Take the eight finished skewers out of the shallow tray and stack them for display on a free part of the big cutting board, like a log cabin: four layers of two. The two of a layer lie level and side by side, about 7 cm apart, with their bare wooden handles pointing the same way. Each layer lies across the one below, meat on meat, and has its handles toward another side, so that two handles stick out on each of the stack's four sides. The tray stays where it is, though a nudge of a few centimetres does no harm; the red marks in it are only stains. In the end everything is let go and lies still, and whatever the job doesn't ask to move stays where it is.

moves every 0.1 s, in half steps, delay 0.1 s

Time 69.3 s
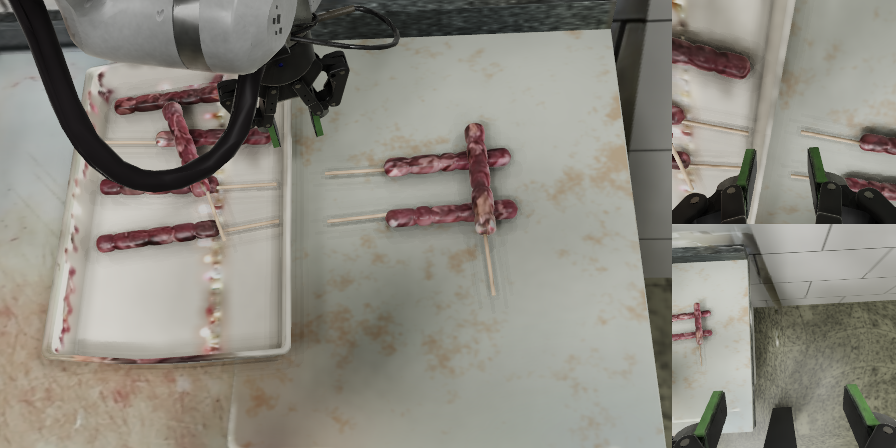C560 R587579338501588548600501495090e566536190 L462695392498600497597502525044e450541320

L415484494497488495500
L430484492497490495500
L425486492497490495500
L425488494497490495500
L420488497497490495500
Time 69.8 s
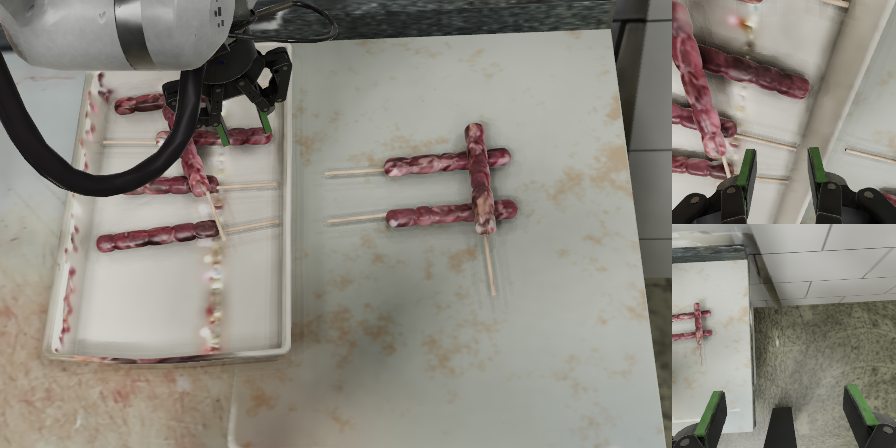C560 R587579338501588548600501495090e566536190 L449695394499600497595502531044e444541321

L441488495497492495500
L447492496497492495500
L457496499495494495500
L459498499495494495500
L469500498495494495500
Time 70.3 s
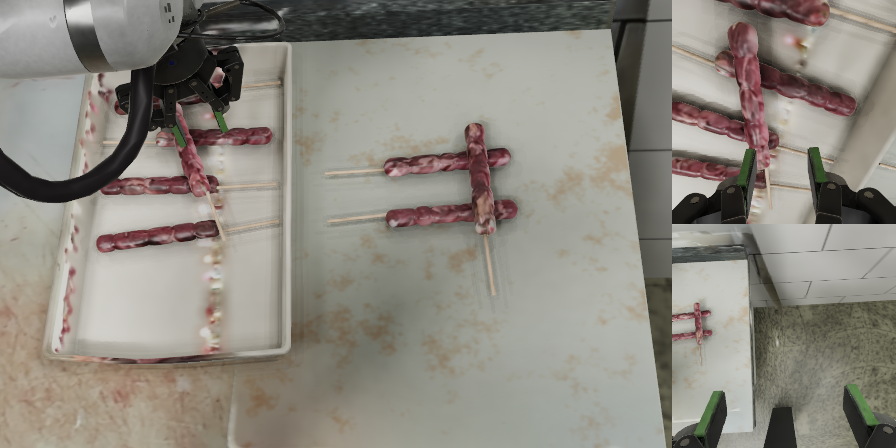C560 R587579338501588548600501495090e566536190 L436694394499600497594502535044e439541321

L473506499497496495500
L480512499497496495500
L482514499497496495500
L484516500497496495500
L487512501497496495500
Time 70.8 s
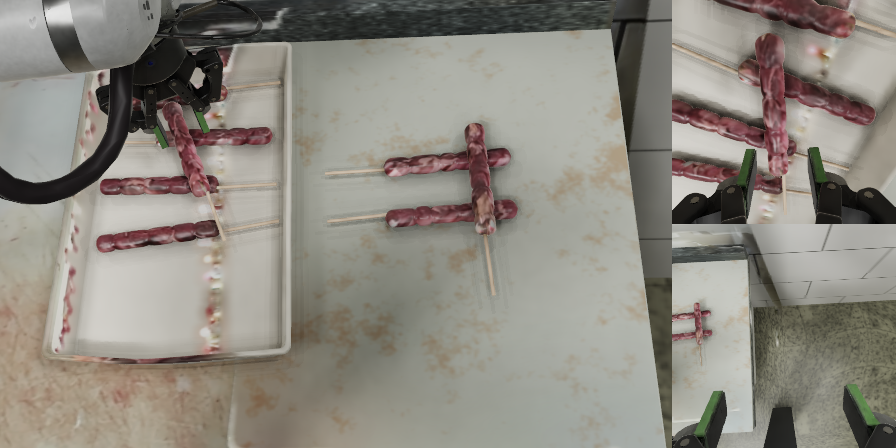C560 R587579338501588548600501495090e566536190 L431695395500600496593502536044e436542322

L492514500
L496516499
L499520498
L501518498
L500514500
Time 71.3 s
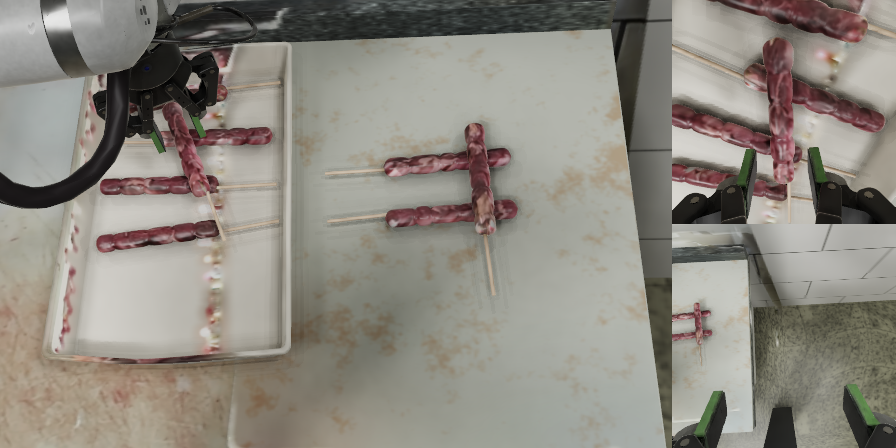C560 R587579338501588548600501495090e566536190 L430697395500600495593502537044e436544323

L500508500
L500504500
hold
hold
hold
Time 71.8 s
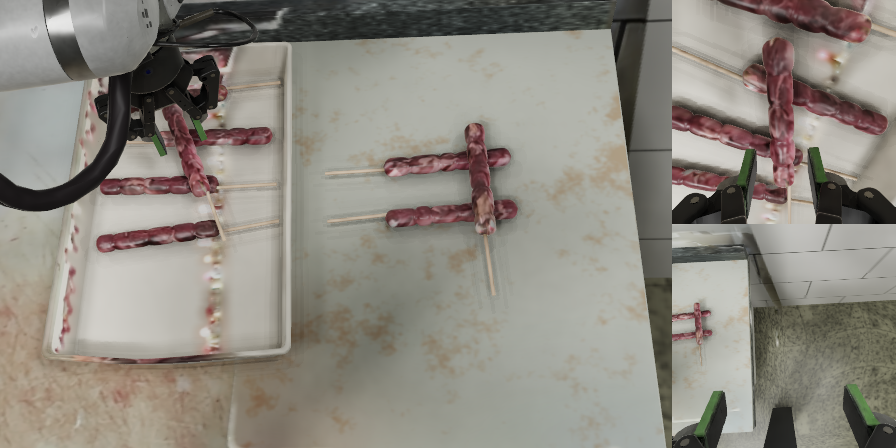C560 R587579338501588548600501495090e566536190 L430698395500600495593502537044e436545324

hold
L504502501
L506500502
L504500501
hold
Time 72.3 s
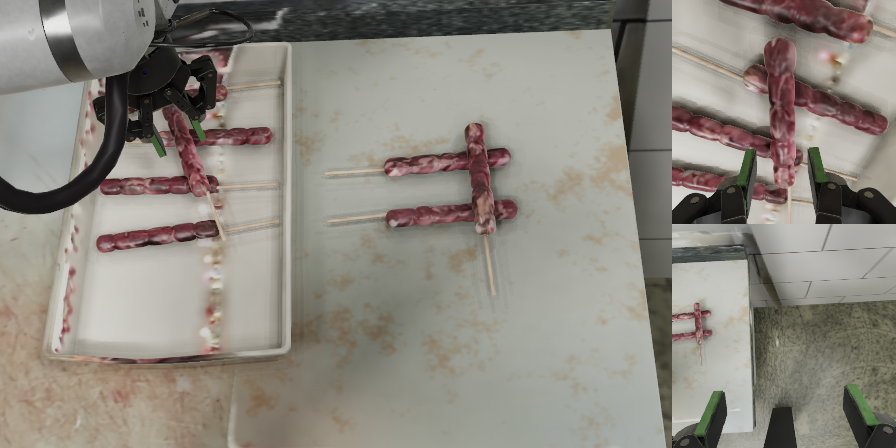C560 R587579338501588548600501495090e566536190 L430699395502600495593500538044e435545324

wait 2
L498516499
L498528501
L498532501500498500500
L499534504
L498532506
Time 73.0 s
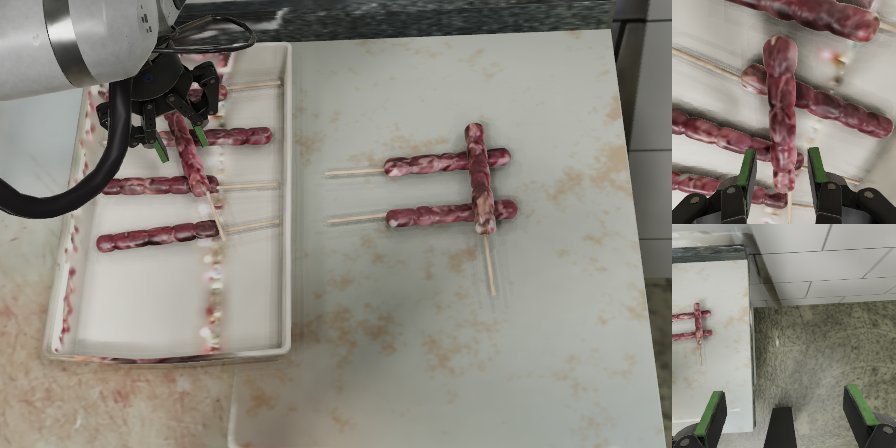C560 R587579338501588548600501495090e566536190 L430702394502600494592500538044e434547325

L500528508
L500524508
L500522506
L500520506
L498518506
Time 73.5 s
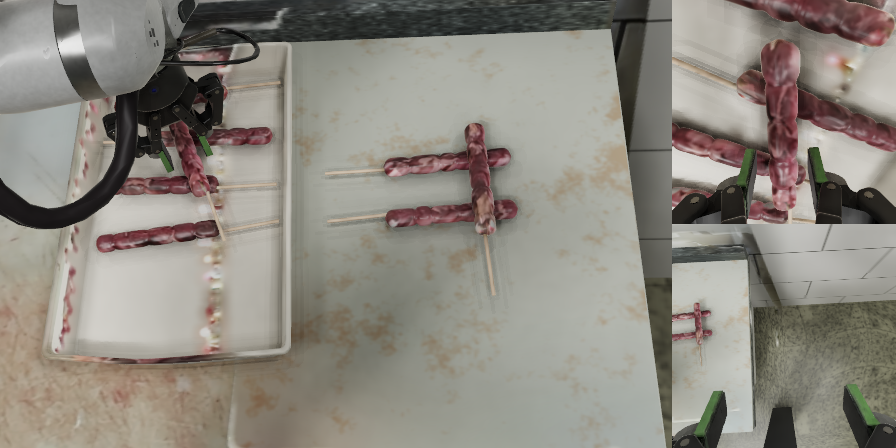C560 R587579338501588548600501495090e566536190 L430707394502600493592500539044e434550327

L498514506
L498508506
L498504506
L500502506
L500500506
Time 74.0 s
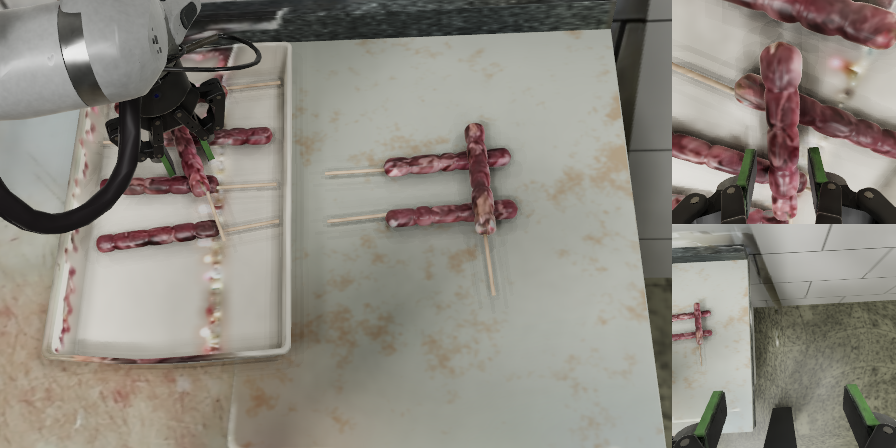C560 R587579338501588548600501495090e566536190 L430708394502600493592500539044e434552328

L501500504
hold
hold
hold
hold
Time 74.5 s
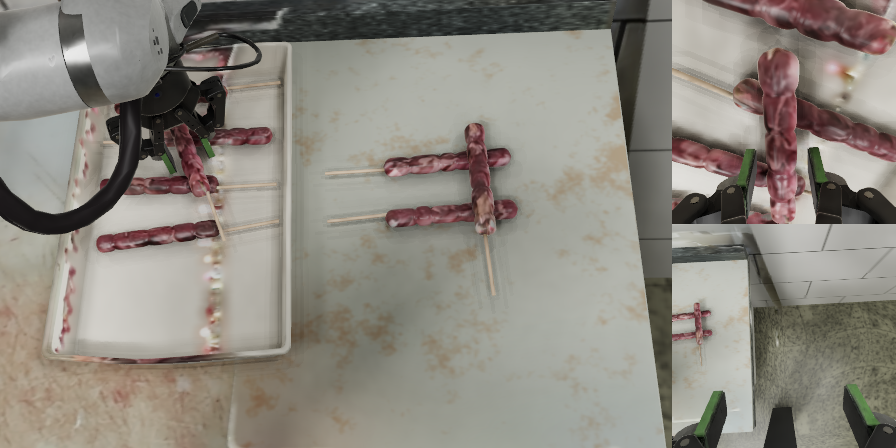C560 R587579338501588548600501495090e566536190 L430708395502600495592500539044e434552328

hold
hold
L499498498499498502460
L499498498499498502460
L499498498499498502460
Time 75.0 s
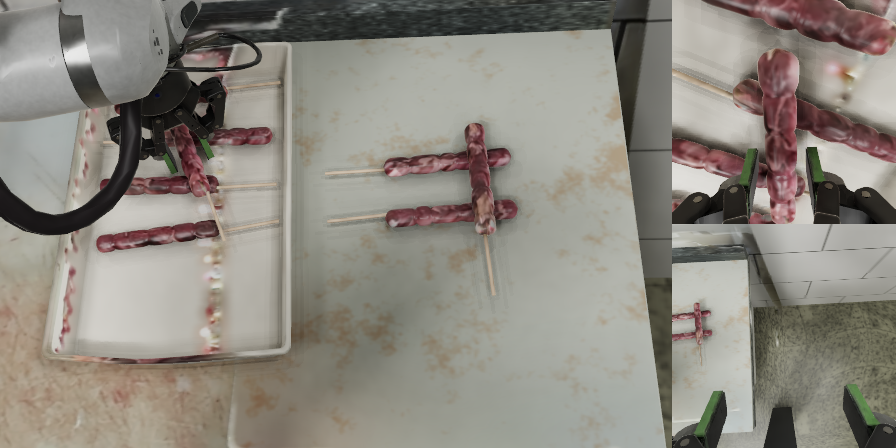C560 R587579338501588548600501495090e566536190 L430708395502600495592500539036e434552328

L499498498499498502470
L499498498499498502480
L499496498499498502481
L499476498499498502481
L499458498499500502482
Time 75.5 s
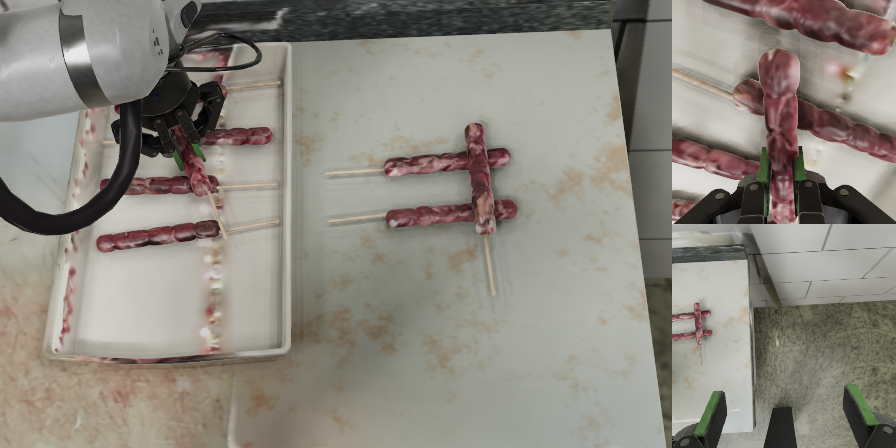C560 R587579338501588548600501495090e566536190 L430708395502600495592500539019e434551327

L505420497
L510388492499502502490
L536388481498506501490
L560400468496508501490
L577420459496510501490
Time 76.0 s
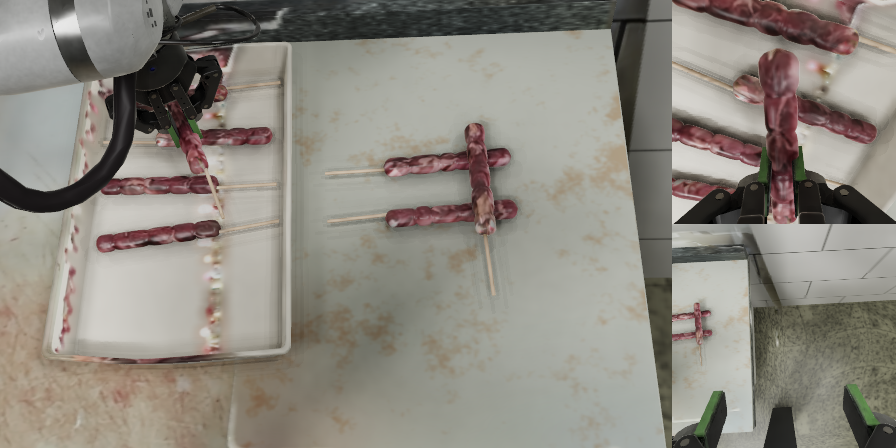C560 R587579338501588548600501495090e566536190 L432698397502600498593499538019e436545324

L562446461496508501490
L564462461495510503490
L568472462495510503490
L580476465497512503490
L564478471498510501490
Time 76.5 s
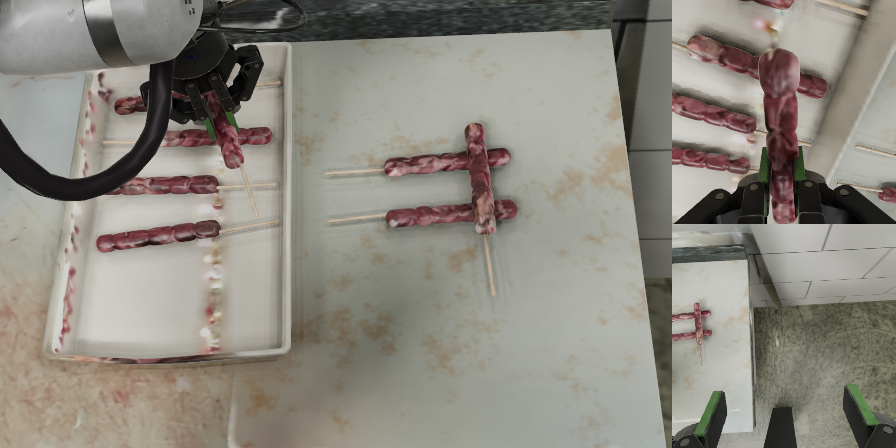C560 R587579338501588548600501495090e566536190 L446691392502600497595499532019e442538319

L567480474499512502490
L569482475501514502490
L579482476501514502490
L563482480501512502490
L567482481503512503490
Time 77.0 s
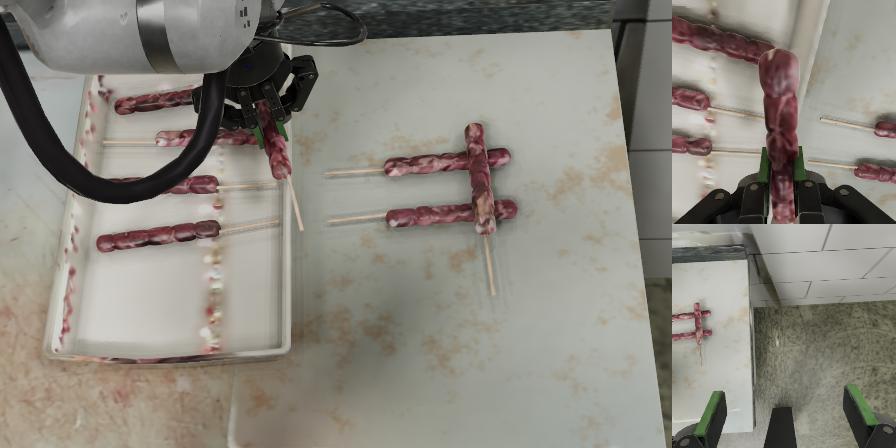C560 R587579338501588548600501495090e566536190 L460690388502600496597499525019e448537317

L569484481503514503490
L580484478503514503490
L565484482503512503490
L567488483503512503490
L569492483503512503490
